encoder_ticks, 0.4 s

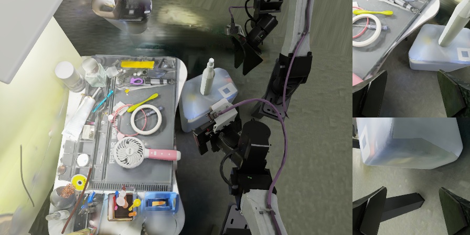R joints -63 139 55 -57 -43 -97, 140 -329 -84, 35 81 -46, 39 -57 -72, 83. L joints -71 70 24 16 -33 -17, 185 -21 97, 76 -50 -42, -56 -83 -1, 79. Camera 189 193 814, 11 -27 -96, -93 -37 0
1326,3632,2674,1402,1561,948,83,1245,2842,2318,2232,1674,1855,79

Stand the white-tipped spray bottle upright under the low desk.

1279,3847,2768,1369,1588,831,83,1157,3067,2307,2571,1594,1884,78
